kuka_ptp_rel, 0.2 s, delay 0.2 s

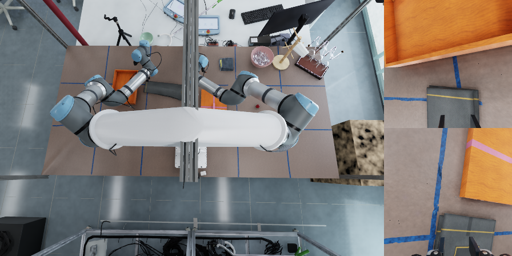R joints 43 -10 25 -94 136 123, 579 -17 61, -44 -6 -90, -89 -11 44, 39. L joints -58 -142 -48 -71 -138 -97, 623 383 61, -49 9 -87, 85 -15 -50, 40. Camera -175 -30 1576, 23 1 -97, 1 -100 -1

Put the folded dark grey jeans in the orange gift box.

R: PTP_REL {A1 0.95, A2 -4.83, A3 10.86, A4 -5.85, A5 -0.86, A6 -2.17}
R: GRIP(39.7)
L: PTP_REL {A1 -0.42, A2 1.60, A3 -6.03, A4 3.08, A5 1.24, A6 3.79}
L: GRIP(39.2)
